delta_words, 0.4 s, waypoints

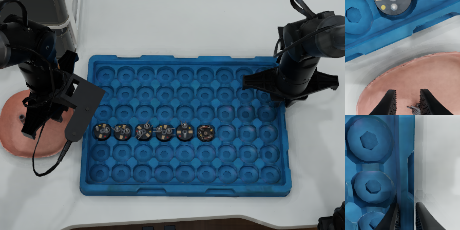R 203 940 448, 0 100 1, 100 0 -1, 12. L -201 913 410, 0 100 -1, -39 -1 -92, 18. Camera 970, 0 91 40, 100 0 0

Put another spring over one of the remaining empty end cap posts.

R right 0 close 12 L left 68 down 4 away 8 tipaway 1 cw 10 open 1
